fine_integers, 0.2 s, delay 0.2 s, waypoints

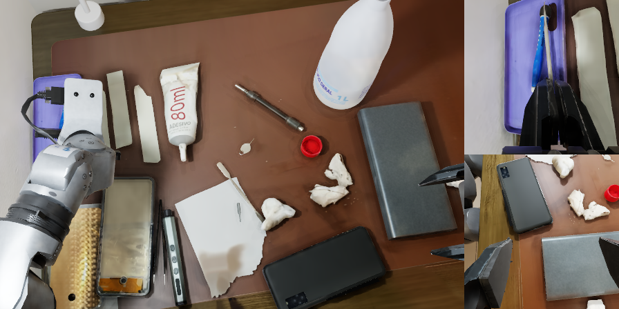R 170 -240 113, 12 69 -71, 99 -14 3, 79. L 412 203 28, 61 26 -75, -10 -92 -39, 3. Camera 105 29 712, 31 -7 -95, -21 -98 0
17035,-24032,11255,-19104,-16689,-8040,7862,41244,20327,2792,-26384,3071,-8674,296

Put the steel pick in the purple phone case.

17004,-24030,11247,-19094,-16690,-8075,7979,41601,20927,2275,-26151,2913,-8721,0
